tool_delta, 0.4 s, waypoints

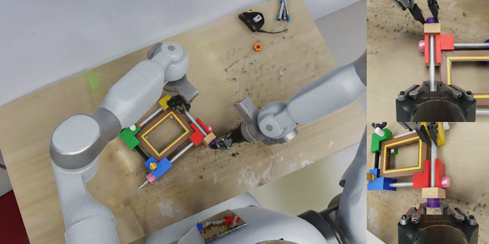R 103 1190 193, -46 88 -7, 69 41 60, 30. L 9 1193 301, 17 96 -20, -76 0 -65, 13. Camera 1239, 0 98 22, 100 0 0

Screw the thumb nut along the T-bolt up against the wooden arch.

R502513503531502509490 L500500500500500500487
